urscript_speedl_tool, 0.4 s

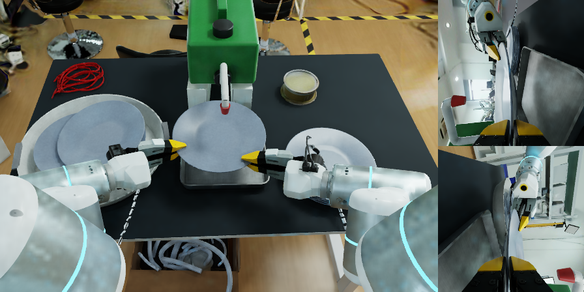R 77 738 555, -93 21 30, -17 -97 16, 3. L -87 739 594, 86 21 46, -19 98 -10, 4. Camera 845, 1 78 63, 100 -1 0

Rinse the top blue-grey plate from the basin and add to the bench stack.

speedl(in_tool([-0.005, -0.006, -0.015, 0.00, 0.00, 0.00]), a=5) # right
rq_move(255) # right
speedl(in_tool([0.008, 0.000, 0.015, 0.00, 0.00, 0.00]), a=5) # left
rq_move(255) # left
